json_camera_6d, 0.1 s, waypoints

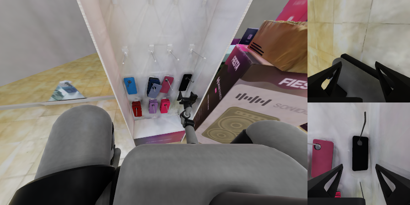R 254 -78 681, 3 -91 41, 100 7 7, 88. L -293 662 570, -15 94 31, -31 -34 89, 89. Base. Camera 168, 0 -69 -72
{"right": {"position": [0.254, -0.078, 0.681], "rotation": [0.093, -0.406, -0.909, 0.995, 0.070, 0.070], "gripper": 0.088}, "left": {"position": [-0.293, 0.662, 0.570], "rotation": [-0.941, -0.034, -0.337, -0.306, -0.340, 0.889], "gripper": 0.089}, "base": [0.000, 0.000, 0.000]}

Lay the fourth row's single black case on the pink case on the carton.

{"right": {"position": [0.258, -0.105, 0.691], "rotation": [0.087, -0.392, -0.916, 0.996, 0.060, 0.069], "gripper": 0.090}, "left": {"position": [-0.292, 0.662, 0.570], "rotation": [-0.940, -0.035, -0.338, -0.307, -0.342, 0.888], "gripper": 0.089}, "base": [0.000, 0.000, 0.001]}
